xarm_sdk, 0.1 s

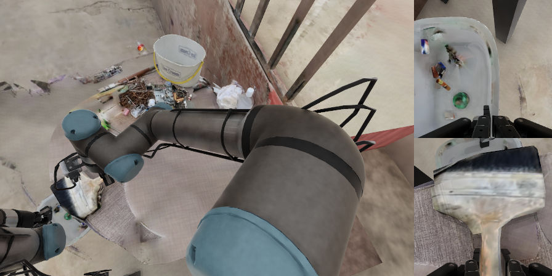R 366 207 42, -3 10 -99, 94 34 0, 30. L 276 433 -69, 8 -11 -99, -57 81 -14, 4. Camera 70 13 760, 46 -23 -86, -25 -96 12
right.set_servo_cartesian([366.4, 206.7, 42.3, 179.8, -6.3, 110.0])
right.set_gripper_position(292)
left.set_servo_cartesian([276.2, 432.9, -68.7, -172.2, 0.1, -145.2])
left.set_gripper_position(43)

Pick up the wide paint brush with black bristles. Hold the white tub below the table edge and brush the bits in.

right.set_servo_cartesian([360.4, 211.4, 44.9, 179.7, -6.4, 109.7])
right.set_gripper_position(0)
left.set_servo_cartesian([276.4, 432.8, -68.7, -172.1, 0.1, -145.2])
left.set_gripper_position(0)
